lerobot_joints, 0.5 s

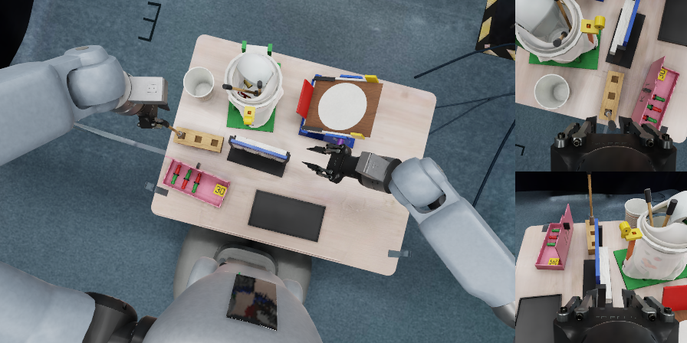R joints -6 28 -47 109 37 -24 -39, 384 -67 221, 7 67 -74, 100 -9 1, 34. L joints -88 -48 146 -113 -68 21 35, 382 290 288, 4 -13 -99, -97 -23 0, 31. Camera 273 36 1138, 4 1 -100, 26 -97 0
{"right_j1.pos": -6.4, "right_j2.pos": 27.9, "right_j3.pos": -46.9, "right_j4.pos": 109.4, "right_j5.pos": 37.4, "right_j6.pos": -23.8, "right_j7.pos": -39.2, "right_grip.pos": 33, "left_j1.pos": -88.0, "left_j2.pos": -47.9, "left_j3.pos": 145.7, "left_j4.pos": -112.8, "left_j5.pos": -68.0, "left_j6.pos": 20.8, "left_j7.pos": 35.4, "left_grip.pos": 30}

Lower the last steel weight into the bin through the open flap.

{"right_j1.pos": -6.4, "right_j2.pos": 27.9, "right_j3.pos": -46.9, "right_j4.pos": 109.4, "right_j5.pos": 37.4, "right_j6.pos": -23.8, "right_j7.pos": -39.2, "right_grip.pos": 33, "left_j1.pos": -89.7, "left_j2.pos": -46.0, "left_j3.pos": 148.9, "left_j4.pos": -113.9, "left_j5.pos": -66.5, "left_j6.pos": 20.3, "left_j7.pos": 34.5, "left_grip.pos": 31}
